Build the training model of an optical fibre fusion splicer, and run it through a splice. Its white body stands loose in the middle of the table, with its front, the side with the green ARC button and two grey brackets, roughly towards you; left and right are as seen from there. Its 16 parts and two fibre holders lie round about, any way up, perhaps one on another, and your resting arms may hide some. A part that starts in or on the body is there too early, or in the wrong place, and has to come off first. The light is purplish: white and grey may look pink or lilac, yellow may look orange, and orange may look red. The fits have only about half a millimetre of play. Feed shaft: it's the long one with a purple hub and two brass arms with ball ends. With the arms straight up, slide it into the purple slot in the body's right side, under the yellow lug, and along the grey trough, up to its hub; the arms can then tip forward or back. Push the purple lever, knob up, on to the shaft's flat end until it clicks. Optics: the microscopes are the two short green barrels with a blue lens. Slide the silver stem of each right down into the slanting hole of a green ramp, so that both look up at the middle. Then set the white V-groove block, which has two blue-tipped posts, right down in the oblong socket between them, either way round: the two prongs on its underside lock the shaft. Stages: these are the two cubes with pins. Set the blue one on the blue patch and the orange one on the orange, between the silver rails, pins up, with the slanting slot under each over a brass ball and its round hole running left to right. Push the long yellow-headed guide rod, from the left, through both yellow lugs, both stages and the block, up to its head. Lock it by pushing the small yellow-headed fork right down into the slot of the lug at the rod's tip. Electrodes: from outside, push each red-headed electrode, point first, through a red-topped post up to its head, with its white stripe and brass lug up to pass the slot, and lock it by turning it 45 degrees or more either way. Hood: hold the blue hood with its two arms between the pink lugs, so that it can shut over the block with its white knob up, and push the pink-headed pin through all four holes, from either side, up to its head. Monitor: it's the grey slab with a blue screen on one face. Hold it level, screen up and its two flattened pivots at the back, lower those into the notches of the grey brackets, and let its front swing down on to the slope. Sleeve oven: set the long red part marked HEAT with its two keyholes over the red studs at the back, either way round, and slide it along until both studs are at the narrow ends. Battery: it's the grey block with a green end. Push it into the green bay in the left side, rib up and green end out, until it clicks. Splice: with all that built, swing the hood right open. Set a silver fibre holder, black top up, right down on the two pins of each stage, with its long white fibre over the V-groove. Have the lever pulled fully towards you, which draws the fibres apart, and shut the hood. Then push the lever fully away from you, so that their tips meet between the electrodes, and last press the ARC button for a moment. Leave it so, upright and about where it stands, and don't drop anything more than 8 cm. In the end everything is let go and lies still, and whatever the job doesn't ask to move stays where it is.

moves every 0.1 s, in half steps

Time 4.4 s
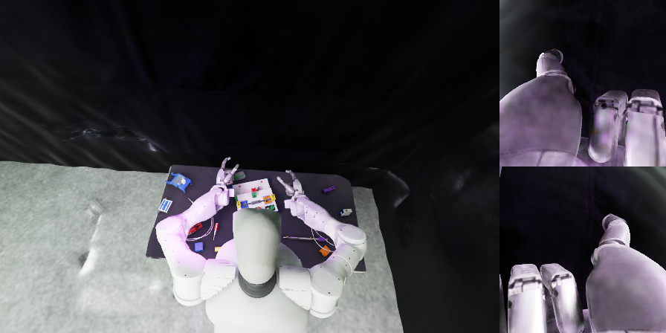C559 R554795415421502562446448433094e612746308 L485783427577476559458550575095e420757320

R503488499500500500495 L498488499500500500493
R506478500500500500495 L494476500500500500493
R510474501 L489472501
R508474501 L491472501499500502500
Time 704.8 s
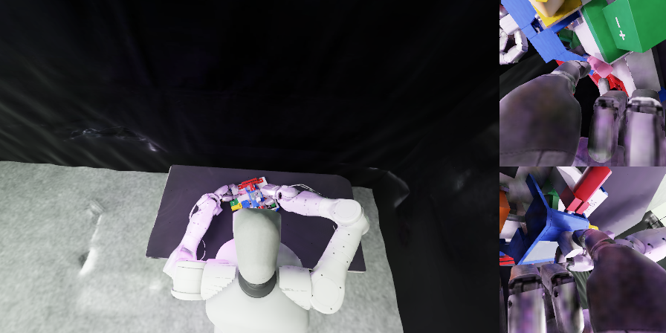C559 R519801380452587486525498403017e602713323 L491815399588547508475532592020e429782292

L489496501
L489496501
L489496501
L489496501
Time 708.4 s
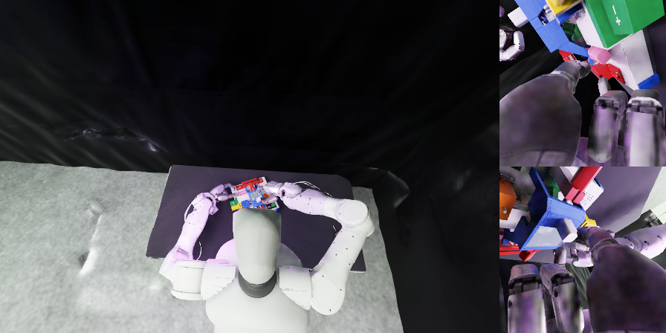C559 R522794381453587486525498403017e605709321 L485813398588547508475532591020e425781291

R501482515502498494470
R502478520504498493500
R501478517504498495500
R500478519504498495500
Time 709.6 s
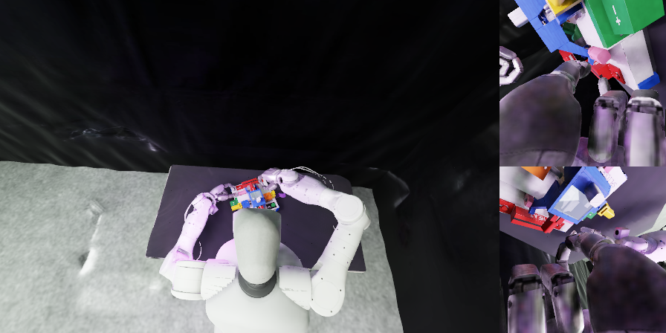C559 R524784395467594494529504404000e598702324 L485813398588547508475532591021e425781291

R499496515504498495500
R499504515504498495500
R501508522505498491500
R500510523505496491500
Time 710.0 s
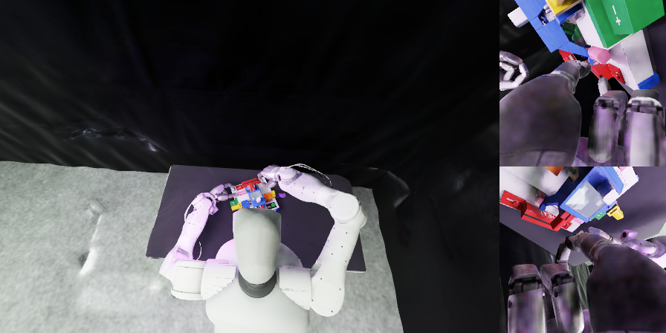C559 R524784399472596497531506405000e595702325 L485813398588547508475532591021e425781291

R502512524505496491500
R500512523505498491500
R500512523505498491500
R501508515504498493500
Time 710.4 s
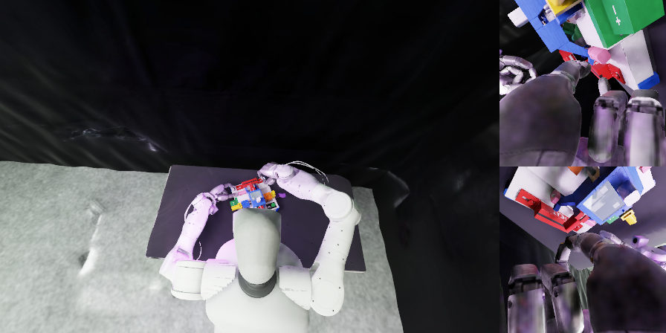C559 R524787404479598500533507406000e590703328 L485813398588547508475532591021e425781291

R500512513504498495500
R501518517504498493500
R501520517504496493500
R500520519504496495500
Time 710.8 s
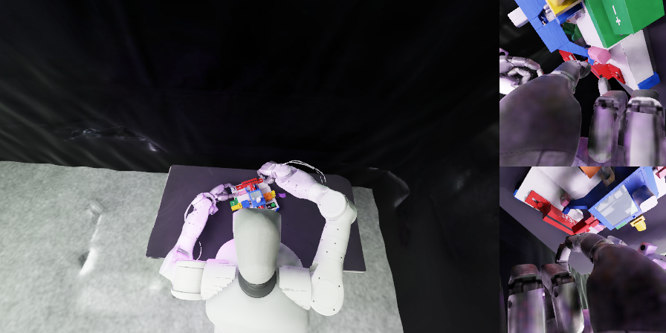C559 R525790407483598503534509406000e587705329 L485813398588547508475532591021e425781291

R500522519504498495500
R498522518504498493500
R499520516504498493500
R499520515504498495500
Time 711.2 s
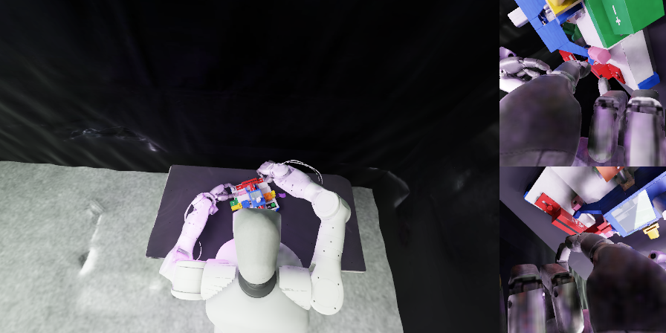C559 R525795412488599506536510407000e583709331 L485813398588547508475532591021e425781291

R500524513502498494500
R501526511502498494500
R501524511504498495500
R498524512
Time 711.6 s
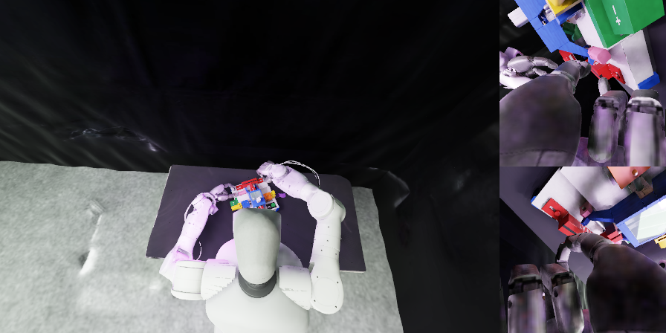C559 R526799415491599508537511408000e580712332 L485813398588547508475532591021e425781291

R498524512503498497500
R499522510502498494500
R500514506
R499514504501498498500
